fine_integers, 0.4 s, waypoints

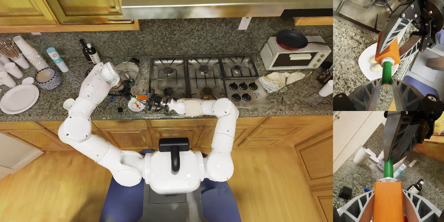R 488 214 142, 26 97 4, 71 -22 67, 34. L 466 259 184, 17 -23 -96, -89 -45 -5, 14. Camera -160 18 1092, 49 1 -87, 0 -100 -2
48817,21374,14231,-10071,-16469,-19259,3405,46634,25872,18375,25558,-15824,4075,1363

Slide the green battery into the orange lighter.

48730,21396,14320,-10020,-16469,-19250,2127,47031,25071,17575,25626,-15784,4099,0
